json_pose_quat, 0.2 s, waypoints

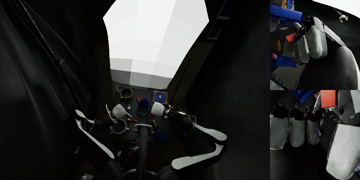R 430 -84 92, -10 36 -93, -29 -90 -32, 28, tips 39 98 68, 41 45 74, 22 74 4, 36 74 -10, 49 73 -28. L 417 137 96, 42 -51 -75, 54 -52 66, 64, tips 23 -115 86, 21 -25 88, 23 -73 23, 40 -70 12, 57 -68 2. Camera -108 38 1168, 56 4 -83, 11 -99 3
{"right": {"position": [0.430, -0.084, 0.092], "rotation": [0.175, -0.972, 0.134, 0.077], "gripper": 0.028, "thumb": [0.039, 0.098, 0.068], "index": [0.041, 0.045, 0.074], "middle": [0.022, 0.074, 0.004], "ring": [0.036, 0.074, -0.010], "little": [0.049, 0.073, -0.028]}, "left": {"position": [0.417, 0.137, 0.096], "rotation": [0.338, 0.867, 0.351, 0.105], "gripper": 0.064, "thumb": [0.023, -0.115, 0.086], "index": [0.021, -0.025, 0.088], "middle": [0.023, -0.073, 0.023], "ring": [0.040, -0.070, 0.012], "little": [0.057, -0.068, 0.002]}}

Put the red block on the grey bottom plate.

{"right": {"position": [0.424, -0.036, 0.104], "rotation": [0.091, -0.986, 0.064, -0.127], "gripper": 0.000}, "left": {"position": [0.417, 0.138, 0.096], "rotation": [0.338, 0.868, 0.350, 0.103], "gripper": 0.070, "thumb": [0.023, -0.114, 0.086], "index": [0.021, -0.026, 0.088]}}
